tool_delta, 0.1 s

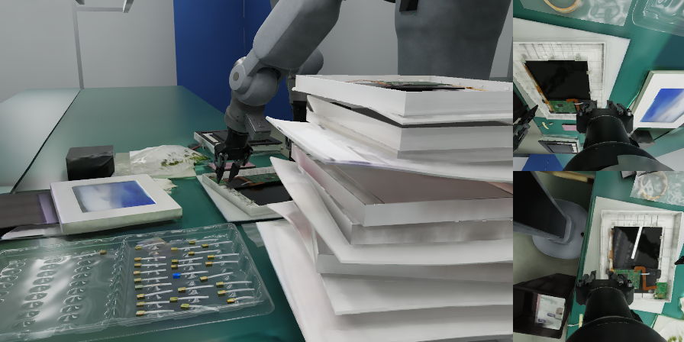R 120 345 1260, -3 100 -1, -88 -3 -47, 34. L -80 338 1118, -26 86 44, -88 -2 -47, 30. Camera 396, 0 27 96, 100 0 0

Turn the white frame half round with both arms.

R501499513500500500499 L507502512500500500499
